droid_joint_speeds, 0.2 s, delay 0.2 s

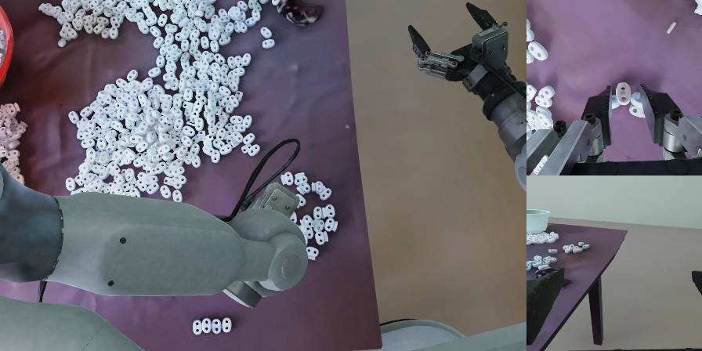R joints -77 78 31 115 10 -22 -7, 546 -190 156, 95 18 -24, 19 -98 1, 100. L joints 136 53 -63 -132 -123 28 -57, 291 226 37, 21 23 -95, -71 -63 -31, 23. Camera 135 184 965, 26 -6 -96, -22 -97 0

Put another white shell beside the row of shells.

[0.00, 0.00, 0.00, 0.00, 0.00, 0.00, 0.00, 0.00, -0.07, 0.16, 0.16, 0.04, 0.01, -0.15, 0.11, 0.78]
